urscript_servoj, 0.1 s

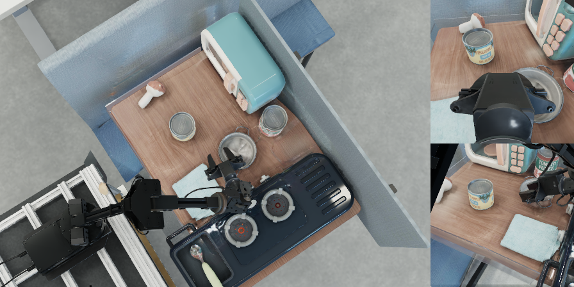R joints -26 37 3 56 82 -134, 365 -39 56, 13 81 -57, 99 -16 0, 34. Camera 243 -204 1475, 9 14 -99, 84 -54 0
servoj([-0.4609, 0.6373, 0.0468, 0.9758, 1.4233, -2.3309])
rq_move(84)

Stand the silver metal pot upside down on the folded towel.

servoj([-0.4560, 0.6827, 0.0523, 0.9819, 1.3808, -2.3596])
rq_move(107)
